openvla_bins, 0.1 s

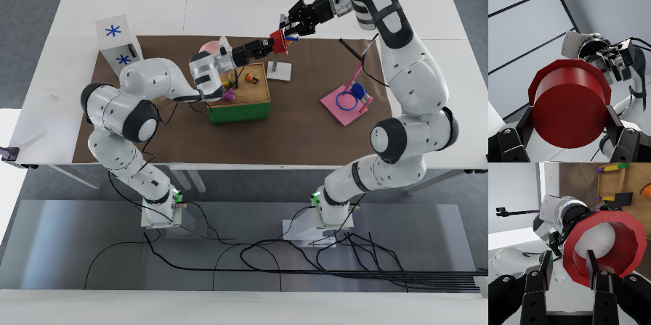R 145 -472 933, -86 24 46, 51 27 81, 39. L 116 -444 989, 92 -19 -33, -30 16 -94, 75. Camera 1193, 1 -36 -93

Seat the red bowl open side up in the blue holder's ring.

127 128 129 128 128 128 115 128 128 128 128 128 128 100
